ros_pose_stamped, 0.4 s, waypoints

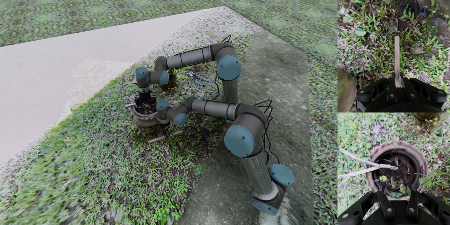R 628 -332 197, 0 1 -100, -100 8 0, 67. L 528 -145 70, -3 10 -99, -13 99 10, 18. Camera 645 492 1130, -13 -62 -78, -98 21 0
right_pose: {position: {x: 0.6284, y: -0.3317, z: 0.1968}, orientation: {x: -0.680, y: 0.733, z: 0.004, w: 0.001}}
right_gripper: {position: 0.0675}
left_pose: {position: {x: 0.5276, y: -0.1447, z: 0.0697}, orientation: {x: 0.065, y: -0.997, z: -0.050, w: 0.011}}
left_gripper: {position: 0.0175}

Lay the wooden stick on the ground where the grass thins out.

right_pose: {position: {x: 0.6284, y: -0.3317, z: 0.2148}, orientation: {x: -0.678, y: 0.735, z: 0.001, w: 0.001}}
right_gripper: {position: 0.0678}
left_pose: {position: {x: 0.5277, y: -0.1448, z: 0.0738}, orientation: {x: 0.066, y: -0.996, z: -0.051, w: 0.008}}
left_gripper: {position: 0.0005}
